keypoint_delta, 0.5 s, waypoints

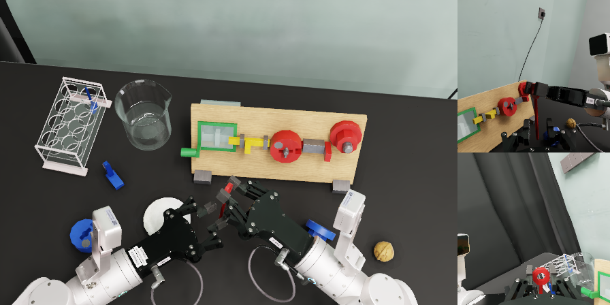R 4 779 318, -78 -25 58, 49 33 81, 22. L -24 825 296, 85 -5 53, 51 -18 -84, 25. Camera 1007, 0 90 44, 100 0 0

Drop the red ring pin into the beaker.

R500500500506504510495496491 L512498509498501504503499496
